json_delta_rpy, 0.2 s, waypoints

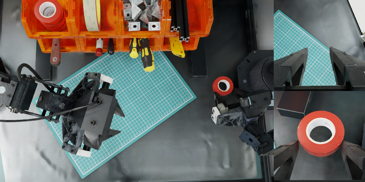R -47 -310 59, 77 17 -61, 21 -98 0, 53. L -139 23 282, -20 -66 -72, -96 29 -1, 28. Camera -165 1 800, 17 -4 -98, -3 -100 4

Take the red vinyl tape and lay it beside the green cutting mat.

{"right": {"position": {"x": 5.3, "y": -1.5, "z": 2.8}, "rotation": {"roll": -0.1, "pitch": -1.4, "yaw": 0.4}, "grip": 0.67}, "left": {"position": {"x": -0.4, "y": 0.0, "z": 0.6}, "rotation": {"roll": 0.0, "pitch": 0.3, "yaw": 0.7}}}
